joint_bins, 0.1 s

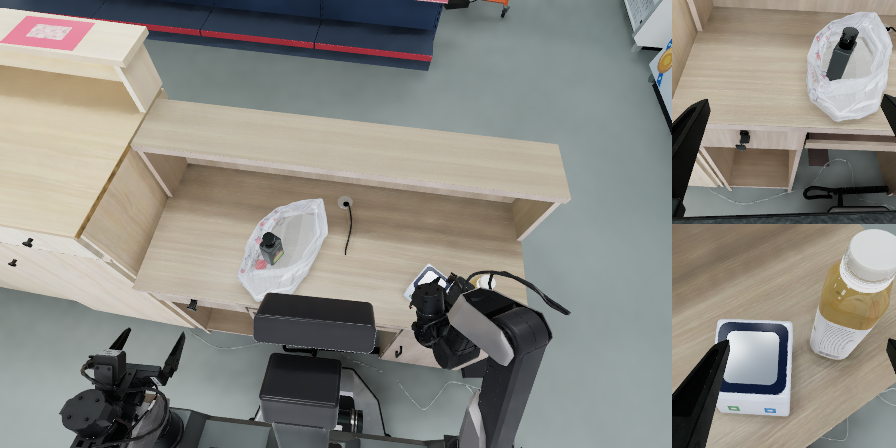R joints 28 106 -12 -64 -55 32, 324 -326 183, 71 -51 -47, -58 -81 0, 93. L joints -1 1 -1 0 0 -1, 137 336 294, 96 -2 -26, -1 -100 5, 106. Camera 9 -28 1030, 50 2 -87, 7 -100 2

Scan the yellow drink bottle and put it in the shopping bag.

124 127 123 139 126 135 225 128 128 128 128 128 128 255
